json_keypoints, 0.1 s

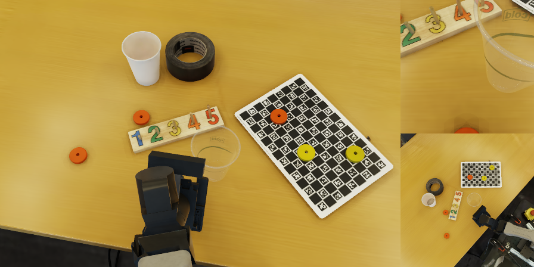R 403 65 18, 71 -8 -70, -11 -99 0, 54. Camera 142 6 755, 50 4 -86, 6 -100 -1
{"arm": {"points": [317.3, 74.8, 101.4, 407.0, 102.1, 17.9, 398.8, 28.8, 17.7]}}

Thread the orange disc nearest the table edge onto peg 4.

{"arm": {"points": [317.5, 72.2, 101.1, 407.3, 99.6, 17.9, 399.4, 26.9, 17.7]}}
